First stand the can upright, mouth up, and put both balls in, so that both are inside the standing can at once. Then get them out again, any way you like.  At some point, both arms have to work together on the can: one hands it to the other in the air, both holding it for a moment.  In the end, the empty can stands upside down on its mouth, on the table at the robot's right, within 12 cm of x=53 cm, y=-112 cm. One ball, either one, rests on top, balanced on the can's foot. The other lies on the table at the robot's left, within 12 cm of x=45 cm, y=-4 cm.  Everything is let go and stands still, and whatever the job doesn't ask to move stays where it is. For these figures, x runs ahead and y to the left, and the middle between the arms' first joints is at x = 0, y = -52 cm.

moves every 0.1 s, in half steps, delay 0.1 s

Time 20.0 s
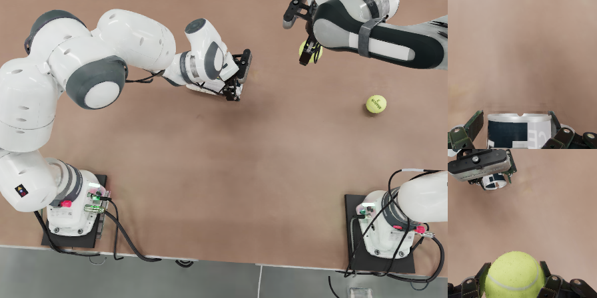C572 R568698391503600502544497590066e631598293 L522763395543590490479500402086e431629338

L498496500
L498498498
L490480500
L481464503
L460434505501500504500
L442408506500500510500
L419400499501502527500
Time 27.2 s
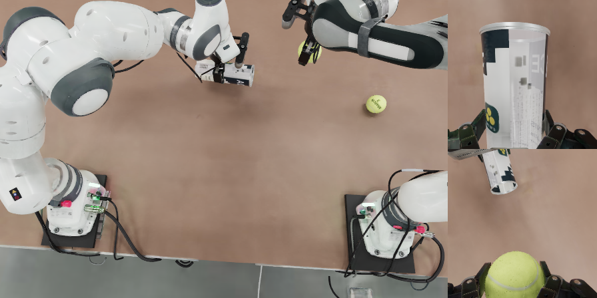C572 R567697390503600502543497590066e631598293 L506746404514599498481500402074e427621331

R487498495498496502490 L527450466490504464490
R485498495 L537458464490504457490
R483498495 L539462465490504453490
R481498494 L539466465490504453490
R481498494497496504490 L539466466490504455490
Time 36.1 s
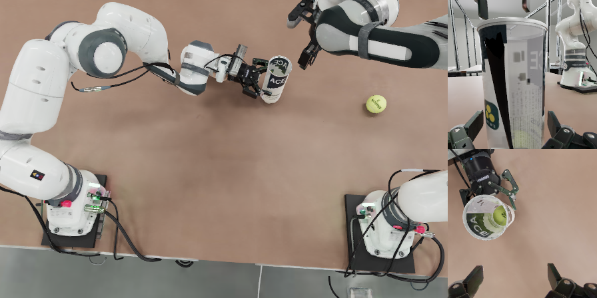C572 R574706392502600501562498578084e632598295 L554743391595501469469500405086e420658366

R571524477499524506500
R571528477499524506500 L502494498
R573532477499526506500 L502490498
R582536476499528504500 L502492500
R567530480499524504500 L500496500
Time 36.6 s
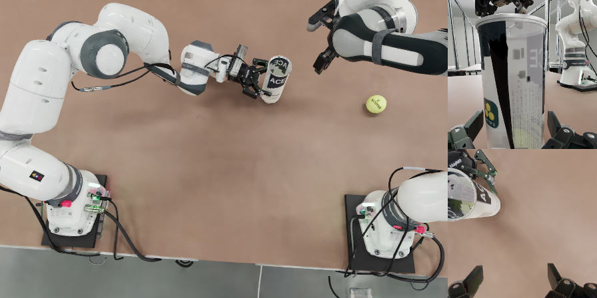C572 R590712390502600500574499568084e634597289 L554743391595502469469500405086e421658365

R567534480501526504500
R567536480501526504500
R575542477501528504500
R563534479499524504500
R567534480501526504500
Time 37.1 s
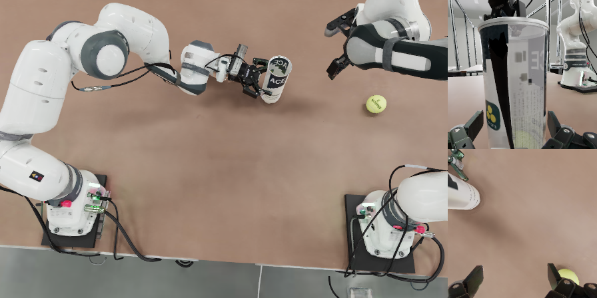C572 R602718388502600500582498558084e636597287 L554743391595501469469500405086e421658365

R569536480501526504500
R577540480501528504500
R563532479501524504500
R565534479501526504500
R567534480501526504500
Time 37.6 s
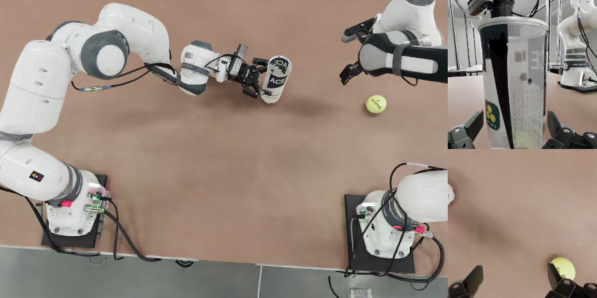C572 R616725387502600500589499546084e637597287 L554743391595501469469500405086e421658365

R575540479501528504500
R562532483501524504500 Le507494493
R566536484499524504500 Le507494493
R568538484499526504500
R576546486500528502500
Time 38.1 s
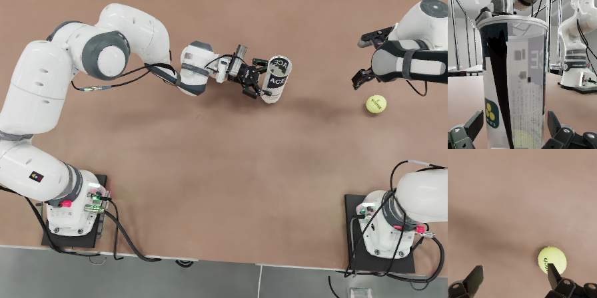C572 R630732384501600500595499532084e639597287 L554743391595501469469499405086e422657364

R561542487500524502500 L500496500
R557544488500522502500
R550540491500520502500
R548538493500518502500
R544536494498516502500
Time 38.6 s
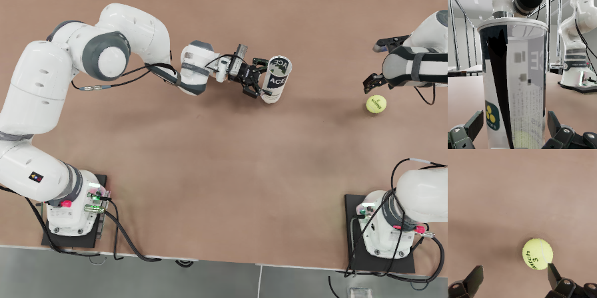C572 R641737382500600501598500520084e640597289 L554743391595501469469500405086e422657364

R536532494498514502500
R529528495498512500500
R525524497498510500500
R521522496498510500500
R523522496500508500500
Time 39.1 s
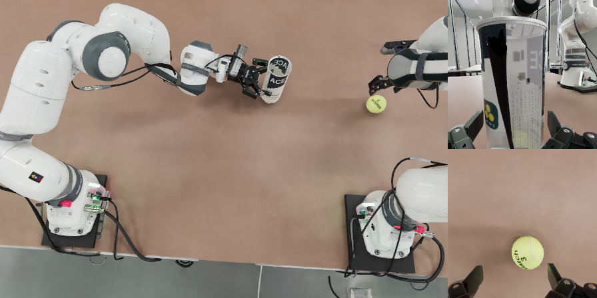C572 R646740382500600500599500514084e641597292 L554743391595501469469500405086e422657364

R523522496500508500500
R523522494498508500500
R520520493498506500500 Le507496493
R515518497 Le507496493
R511516498
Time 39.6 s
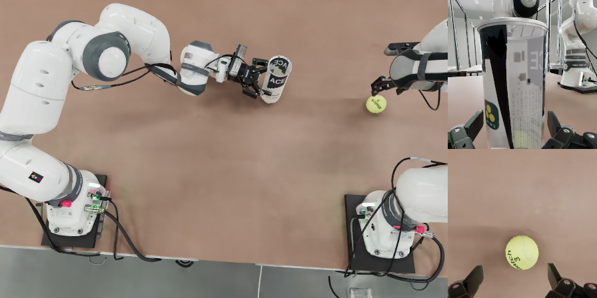C572 R649742382499600501599501511084e642598293 L554743391595501469469500405086e422657364

R507514497
R507512497
R507512497
R507510497
R505508497
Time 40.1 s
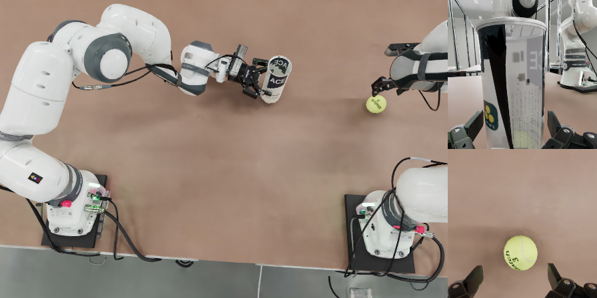C572 R650743381499600500599501510084e642598294 L554743391595502469469500405086e423656363

R500506498
hold
hold
R498498502
R498496502
hold
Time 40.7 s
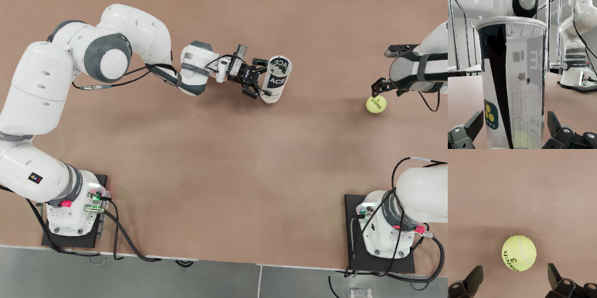C572 R650744381500600500600500510084e642598295 L554743391595501469469500405086e423656363

hold
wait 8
R500516502
R502534502
R501564504
R504594503
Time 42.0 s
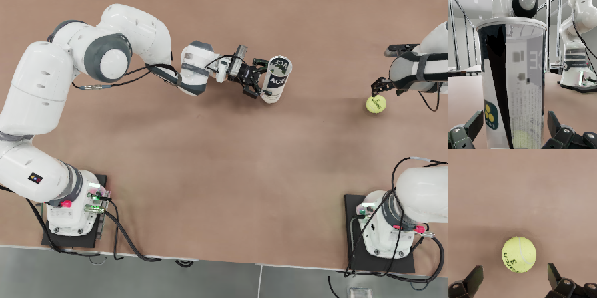C572 R650745382500600501600500510084e643599298 L554743391595501469469500405086e423656363

R502590500
R501594496
R501592496
R500578498
R502568498
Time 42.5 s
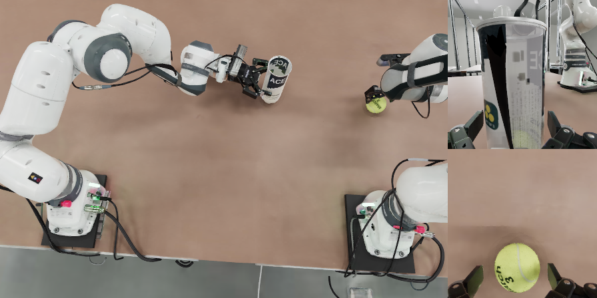C572 R650758382500600501600500510084e645601308 L554743391595501469469500405086e423656363

R504548499
R506532501
R508520503
R508514503
R508512501
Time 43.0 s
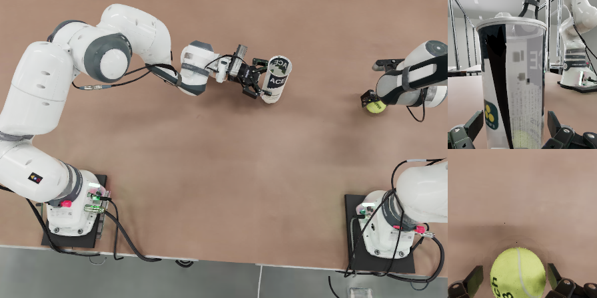C572 R650763381499600501600500510084e646604315 L554743391595501469469500405086e423656363

R506514499
R506514499498502500460
R504512501500502500460
R502508502500500500460
R500504502500500500460
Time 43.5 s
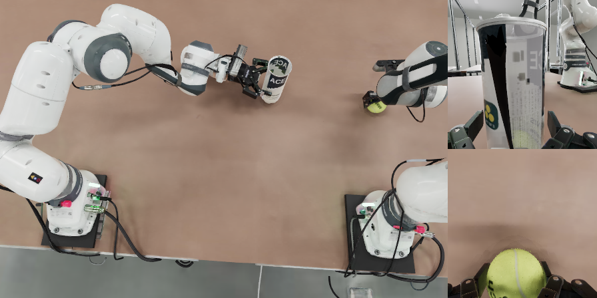C572 R651764381500600500600500509067e646604316 L554743391595501469469500405086e423656363

R498500500500500500460
R498500500500500500460
R498500500500500500460
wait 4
R494476501500494500490
R490454500500488500490
R482416501500478500490
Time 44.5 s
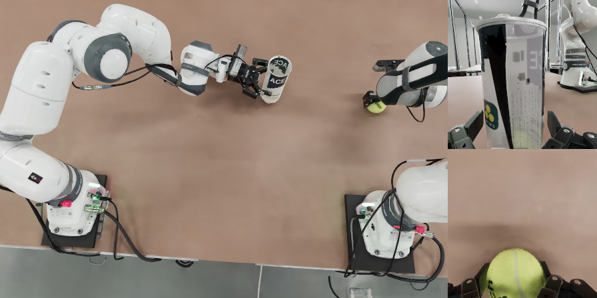C572 R650764382500600500600500509066e646604313 L554743391595501469469500405086e423656363

R474380497500468500490
R458350496500460500490
R443334491502456500490
R450370487502468502490
R430382483502468502490
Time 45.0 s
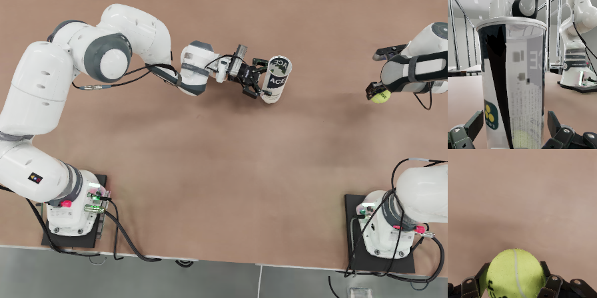C572 R646747384501600500596499527066e643599302 L554743391595501469469500405086e423656363

R414392482499464504490
R391396486499458504490
R374394491499456504490
R367392494499456504490
R365394493499456506490
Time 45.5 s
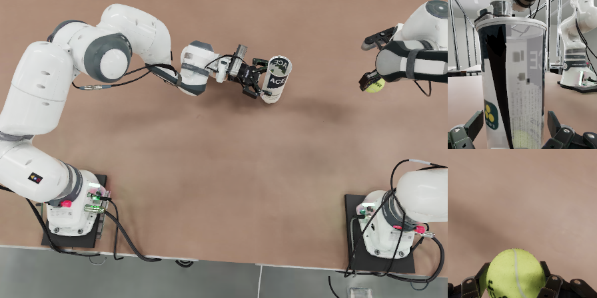C572 R630730385502600501589498546066e638597287 L554743391595501469469500405086e423656363

R367396494499456506490
R369396492497456506490
R369398492497456506490
R367398492497456506490
R377412492497460506490
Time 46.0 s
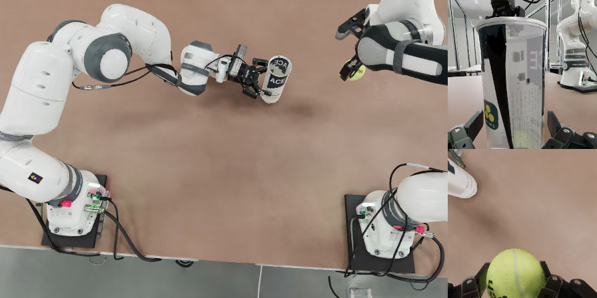C572 R603711387503600502573497568066e636597281 L554743391595501469469500405086e423656363

R390424490495462505490
R398438491495464505490
R427458490493474505490
R424468494493474505490
R418474495493472505490
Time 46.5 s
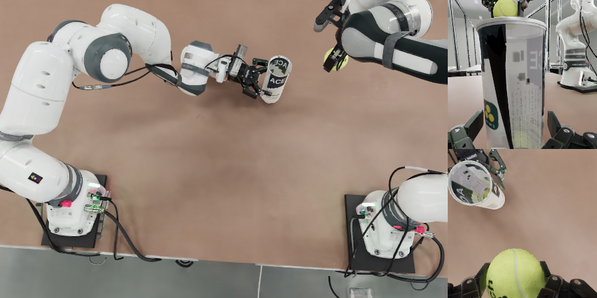C572 R587701387502600503561496579066e635597282 L554743391595501469469500405086e423656363

R405472497493468505490
R422476494491474504490
R428480495491476502490
R438482497493476503490
R442484495494476501490
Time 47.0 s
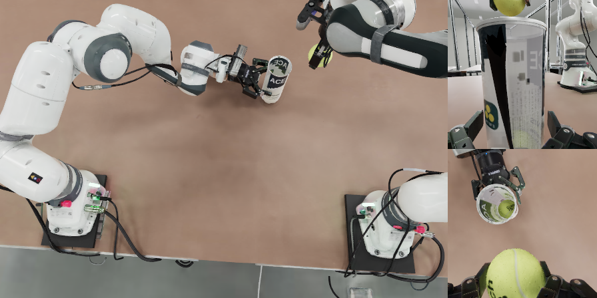C572 R575698388500600502552498585066e633597286 L554743391595501469469500405086e423656363

R446486494494478501490
R456486494496480499490
R463488493496482499490
R471488493496484499490
R473488491496484499490
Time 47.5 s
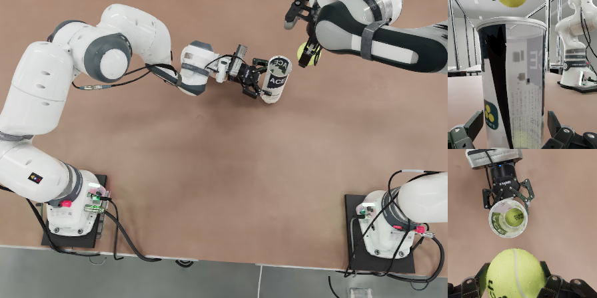C572 R567697389500600502546498589066e632598291 L554743391595501469469500405086e423656363

R475488491496484499490
R475488491496484499490
R475488491496486499490
R481488490496488499490
R485488491496488499490
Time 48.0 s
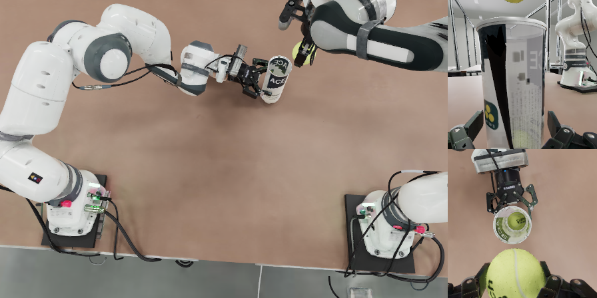C572 R563697389499600502543498590066e631598293 L554743391595501469469500405086e423656363

R492488490496490499490
R494488489496490499490
R494488489496490499490
R494488489496490499490
R494490491496492499490
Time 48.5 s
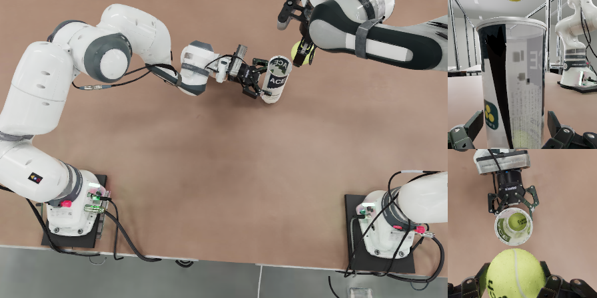C572 R563697389500600501541499591066e631598293 L554743391595501469469500405086e423656363

R495494493498494500490
R497498495
hold
hold
hold
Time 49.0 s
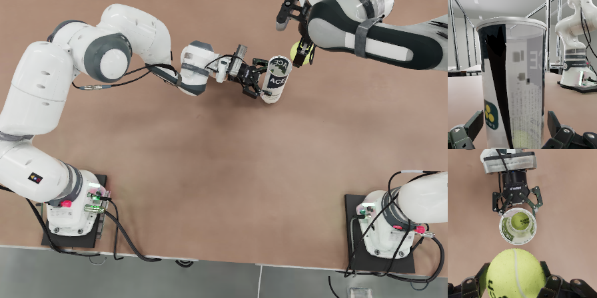C572 R562696388500600500538499593066e630599295 L554743391595501469469500405086e423656363

hold
R484510507
R469520513
R447538523
R431550532
R437548533
R446558529502506500490
R457566525502506498490
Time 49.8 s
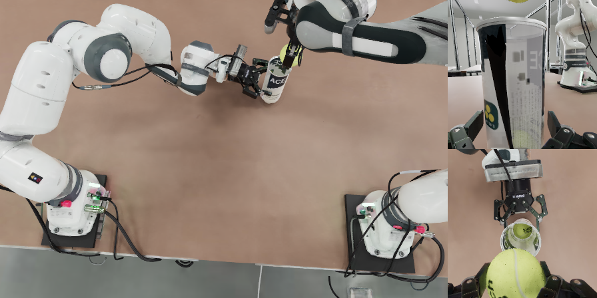C572 R553703390499600498536502593066e628601302 L554743391595501469469500405086e423656363

R470562519504506499490
R479554512504506499490
R484532507504506499490
R491514506506506499490
R491502504506506499490
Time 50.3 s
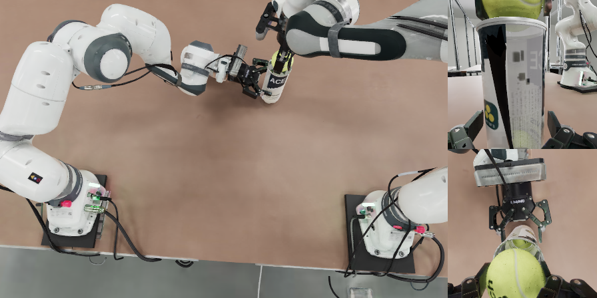C572 R551713392499600497536503593066e626604309 L554743391595501469469500405086e423656363

R493498505509506498490
R493498503507506497490
R493498503507506497490
R494498501506504499518
R498498502504502499518
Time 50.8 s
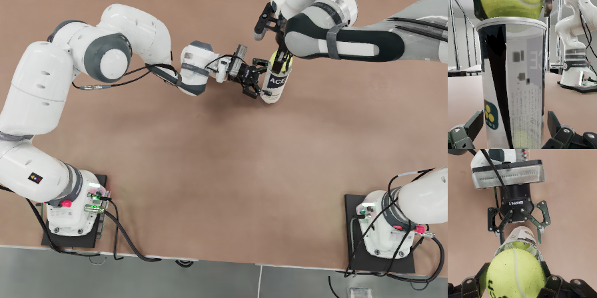C572 R549713392500600499538501592066e626604310 L554743391595501469469500405086e423656363

R504500503502502500518
R506500501500500500513
R508500501
R506500499
R505500497
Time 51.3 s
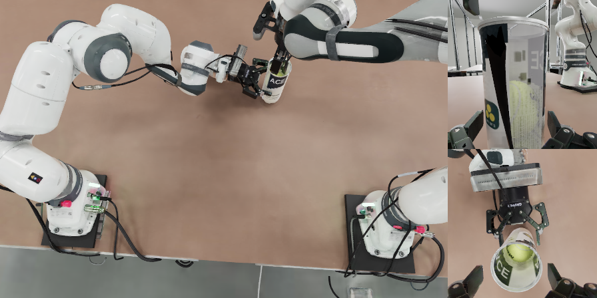C572 R549713393500600500539500592084e626604310 L554743391595501469469500405086e423656363

R503500496
R501500496
R501500496
R503500496
R503500496
R503480496
R505462497
R516432491
R527410485
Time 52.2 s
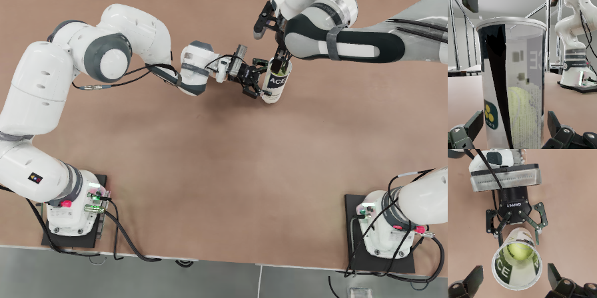C572 R550710393500600501538499592084e626603307 L554743391595501469469500405086e423656363

R539406477
R547412474
R545434476
R541456477
R526480482
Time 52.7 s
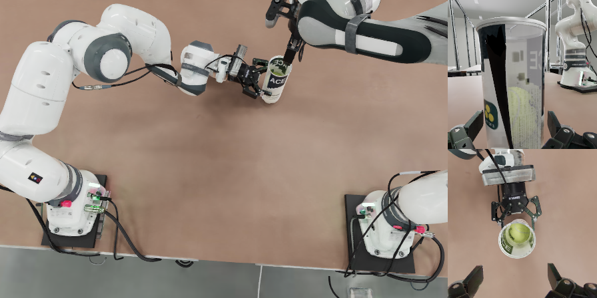C572 R556696391500600502538498592084e629600299 L554743391595501469469500405086e423656363

R515494486
R506500489
R503502492
R501500492
R503500494
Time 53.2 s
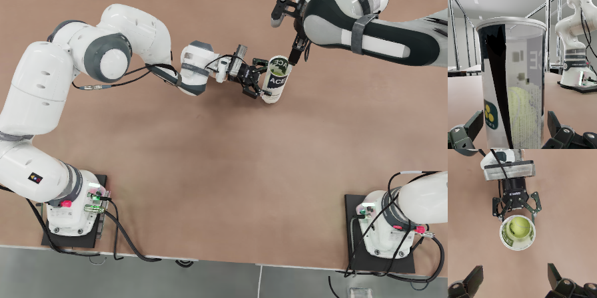C572 R559694389500600501538499592084e630599295 L554743391595501469469500405086e423656363

hold
hold
R496498497
R496498497
hold
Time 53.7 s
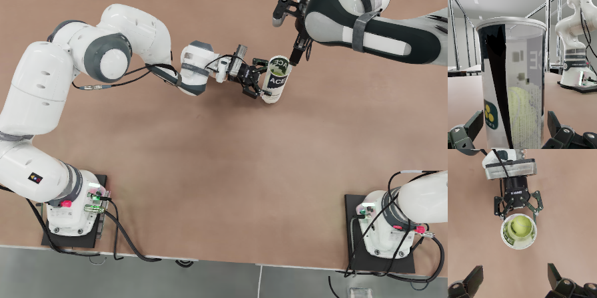C572 R559694389500600500538501592084e630599295 L554743391595501469469500405086e423656363

hold
hold
hold
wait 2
R506512501501500504460 L500500500500500500460
R512526502502498509460 L500500500500500500460
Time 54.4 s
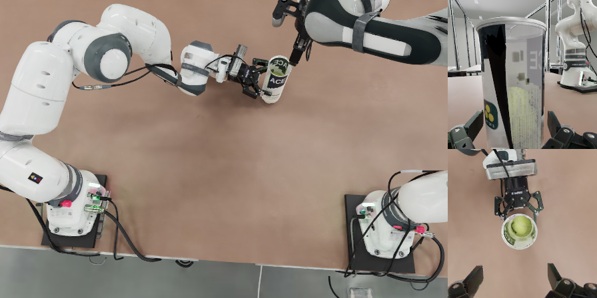C572 R559694388500600500538501592083e630599295 L554743391595501469469500405085e423656363

R522548504505494517460 L494490501500498502460
R531564506508490522471 L489480502501498506460
R542578504509488526486 L467474504503496517460
R546584502511488528500 L444468506507494528460
R542584502511488528500 L418466505511492539490
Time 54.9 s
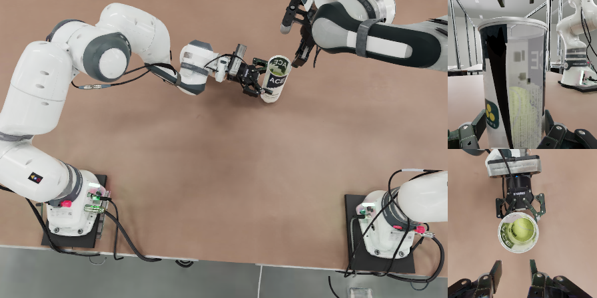C572 R562703389487599500533504594039e631598293 L553743392595503470470500405075e422654363

R538580501511488528500 L398464501511492549490
R526556501510492520500 L412468494508494542490
R518556501510492520500 L406474489508494544490
R510560502510490522500 L401486488507492548490
R502572502511488527500 L394500489508490554490
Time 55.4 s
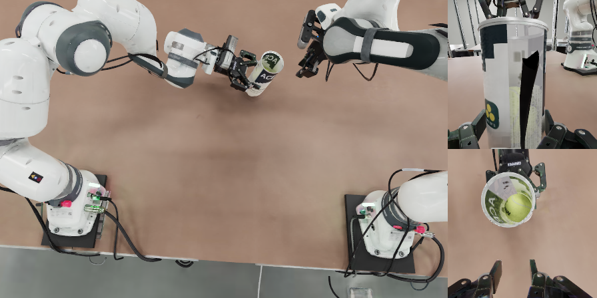C572 R567717389470595503527506596039e633598293 L540740395594526477475501403075e417636356

R501586504509486528500 L390500488509490559490
R491594506509486528500 L395498487509490559490
R484600509509486528500 L399496487509488559490
R473600511507486526500 L407498487508488556490
R467602512507486526500 L411500488508486556490
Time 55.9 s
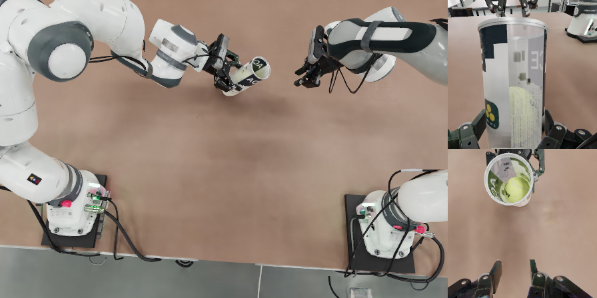C572 R566729388449586505517505598039e632600300 L522744394581557484481500402074e415623346

R459600515507486526500 L419504489508486556490
R452598520507486526500 L426504492508486554490
R443598522507486528500 L436504492508484554490
R438598519505486529500 L442504493509484552490
R442592518505488527500 L452504495511484553490
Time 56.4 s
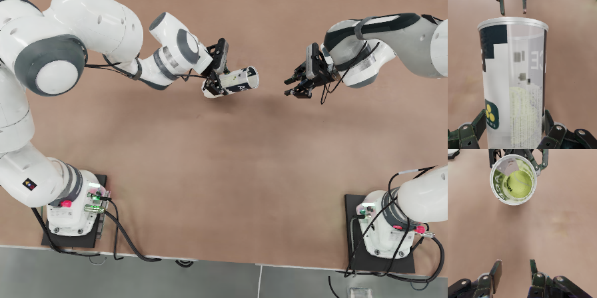C572 R559744387434575504508502600039e630605315 L509749392556582490486497401074e416617336

R448586517504488523500 L460504495511484553490
R457570514503492519500 L470502497511482551490
R465556512501494514500 L480502496509482549490
R476540510501496508500 L491508496507486550490
R485528505 L500516502507490550490
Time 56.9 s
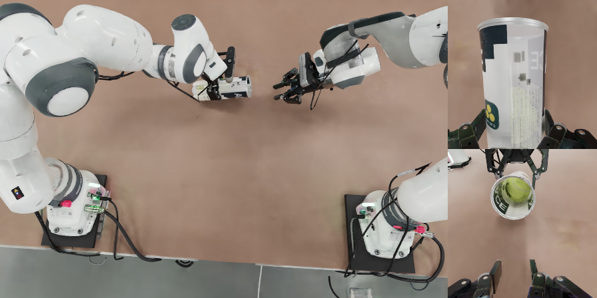C572 R552755389423564502502500600039e629614330 L500754388521598496495497400074e424617327

R489520504 L516510515507492550490
R492516501 L526502525509494550490
R494518499 L535484529509496552490
R496520497 L541466532511496553490
R496520497 L545454533511498553490
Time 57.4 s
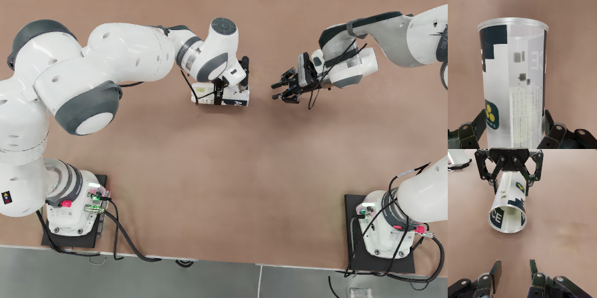C572 R551755390423564502502499600039e629616332 L500756386491600495497495400074e433622323

R498518500 L547448533513498553490
R498512502 L547454533514498547490
R500506502 L545462533515498541490e562598516
L539474532515498527490e544574514
L531482530514498515490
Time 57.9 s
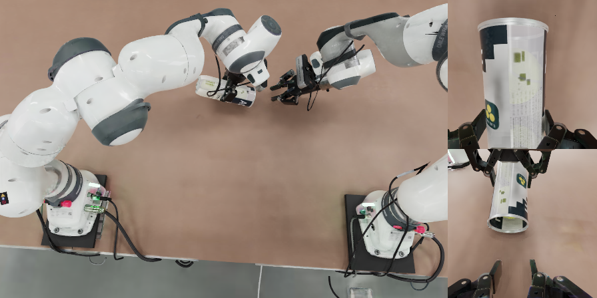C572 R550758389423564501501500600039e629617333 L503750387462592496498495400074e444634323

L526486525511498506490
L518482522510498502490
L515480519508496501490
L516478515508496499490
L514482511506498499490
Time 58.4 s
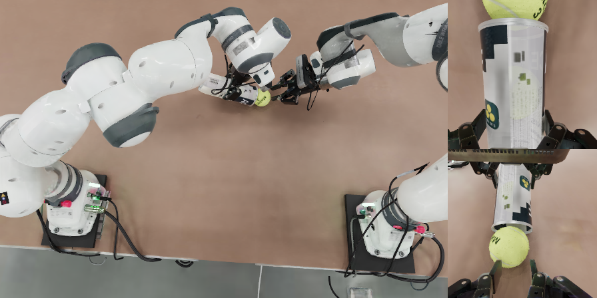C572 R550758390423564501501500600039e629617334 L506749389458591499498498400074e447640324

L511490506
R500496498 L494496501502500502490
R500496498 L478500500
R500496498 L459498501501500504490
R500496498 L443496500499500506490
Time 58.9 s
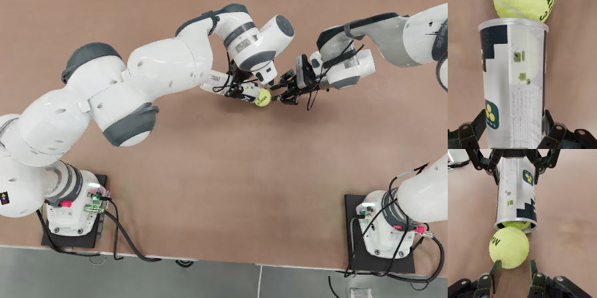C572 R550758390423564501501500600039e629617334 L506747391457590501498500400074e446640324

L428494495
L423488490499500506490
L435484488
R501500496 L441484487
R501502496 L450486487
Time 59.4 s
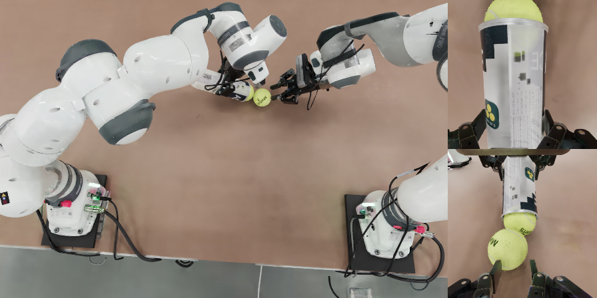C572 R550757390423564501501500600039e629617333 L498747392453588500500500400074e445637324

R501502496 L452490487500502498490
R501502496 L455492488
R501502496 L461496489
L465496490500504498490
L465496490
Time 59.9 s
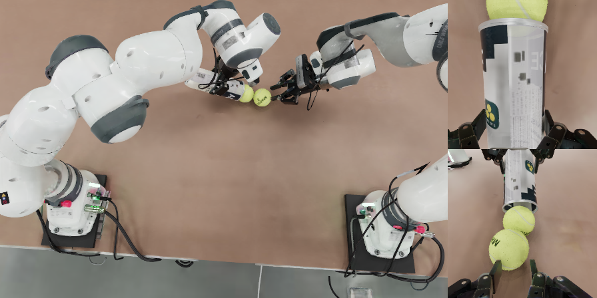C572 R550758390423564501501500600039e628617333 L492745392452588499501500400074e442633323

L463496489500504500490
L463496489
L470496488
L476496489
L479496490
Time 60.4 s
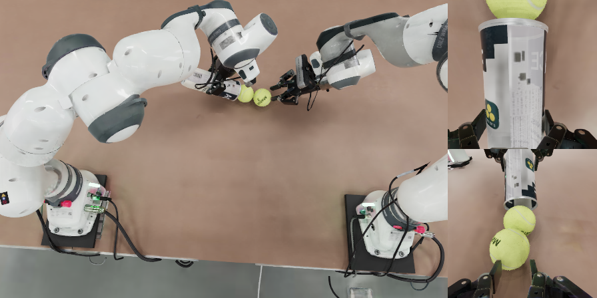C572 R550758389423564501501500600039e628617333 L489745392450587499501500400074e442632323

L481498490501504496490
L481498490501504496490
L481498490501504496490
L478498486
L476504485
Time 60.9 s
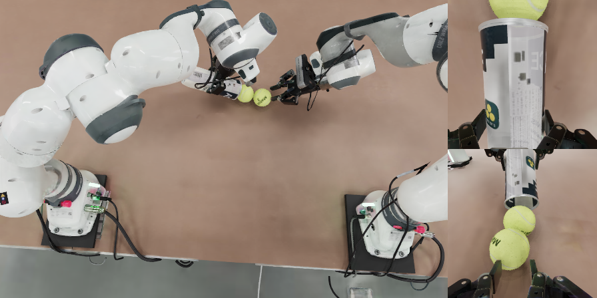C572 R550758389423564501501500600039e628617333 L490743392452588502500502400074e441630322

L476510487
L479514492
L488514498
L498510502
L504504503
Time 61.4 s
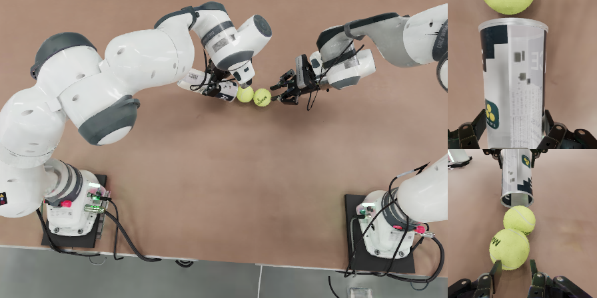C572 R550758390423564501501500600039e628617333 L486744390452588501499500400074e439628321

L508502503
L508500503
L508500503
L508500503
L508500503
L508502503
L506502503
L504504501
L502504500
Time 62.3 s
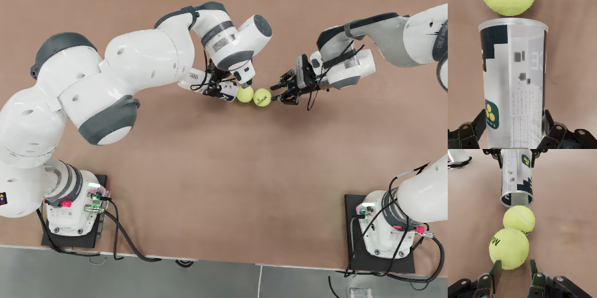C572 R550758390423564501501500600039e628617333 L487744390452588501499500400074e440628321

L500504500
hold
hold
hold
L498498498
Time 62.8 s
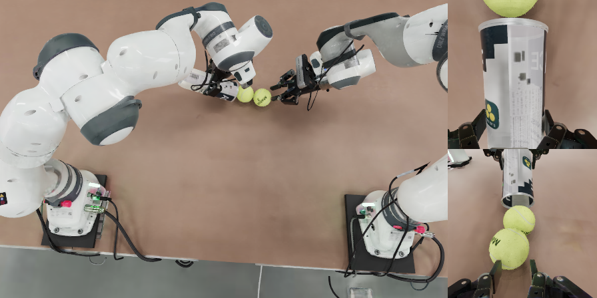C572 R550758390423564501501500600039e628617333 L487745391452588501498501400074e440629321

L499498496
L499498496
L499498496
hold
hold
